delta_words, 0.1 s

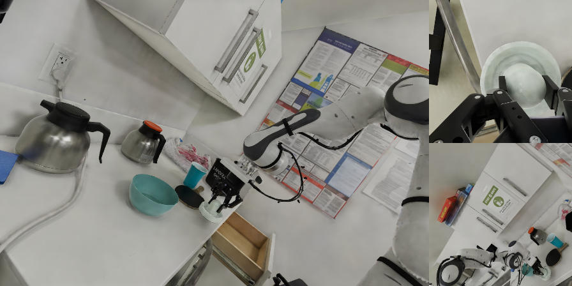R 193 300 766, -13 98 -15, -79 -1 61, 44. Camera 384, 8 12 99, 84 -53 0

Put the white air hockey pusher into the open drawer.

R right 23 down 2 away 33 tipnear 1 cw 6 close 40
